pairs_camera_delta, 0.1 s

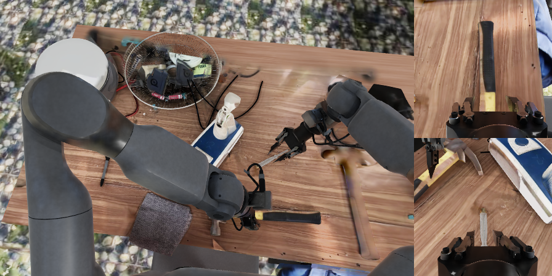R 217 63 941, -51 56 65, -47 -82 33, 31. L 156 229 856, 42 37 83, -6 92 -38, 56. Camera 927, 0 -38 -93

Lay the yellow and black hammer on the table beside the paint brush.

R: position x=+0 y=+0 z=+0 rotation rx=+0.0 ry=+0.1 rz=+0.1 grip=-1 | L: position x=-1 y=+2 z=+9 rotation rx=+0.0 ry=-0.3 rz=-0.9 grip=+1
